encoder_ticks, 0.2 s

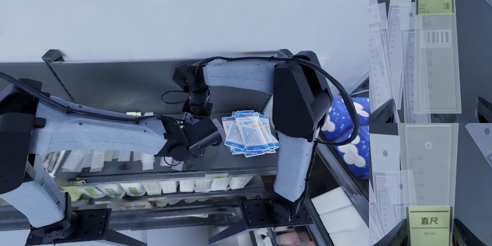R joints 37 114 90 -62 8 57, 327 -92 89, 15 -7 -99, -34 -94 2, 40. L joints -70 105 69 -32 -27 -45, 210 -47 86, 54 -17 -82, -34 -94 -3, 73. Camera -89 -1 573, 64 -6 -77, -6 -100 3
2473,3342,3070,1345,2144,2696,40,1247,3240,2834,1686,1739,1542,73

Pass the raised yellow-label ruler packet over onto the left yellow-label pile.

2473,3342,3070,1345,2144,2696,33,1261,3254,2830,1724,1752,1559,58
